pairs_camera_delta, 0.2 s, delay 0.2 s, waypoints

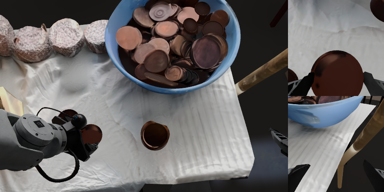R 374 72 678, -41 -39 82, 86 -45 22, 82. L -165 119 761, 31 10 95, 67 69 -29, 71. Camera 812, 0 -39 -92

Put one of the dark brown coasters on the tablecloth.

L: position x=-24 y=+3 z=+1 rotation rx=-0.4 ry=-3.0 rz=-7.1 grip=-15
